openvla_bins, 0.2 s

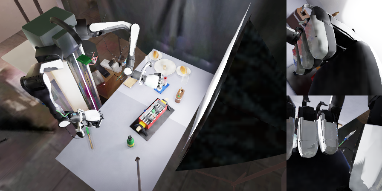R -324 188 1210, -14 28 95, -91 34 -24, 39, tips 32 102 73, 35 37 78, 22 74 4, 40 70 -7, 51 71 -24. L 122 -113 1329, 40 27 88, 76 44 -48, 19, tips 36 -91 81, 36 -45 82, 20 -70 21, 33 -71 6, 48 -69 -7. Camera 1161, 0 -56 -83

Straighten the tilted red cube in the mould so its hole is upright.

128 128 128 128 128 128 119 128 128 128 128 128 128 128 128 128 128 128 128 128 128 128 128 131 132 128 127 128 0 128 128 128 128 128 128 128 128 128 128 128 128 128 128 128
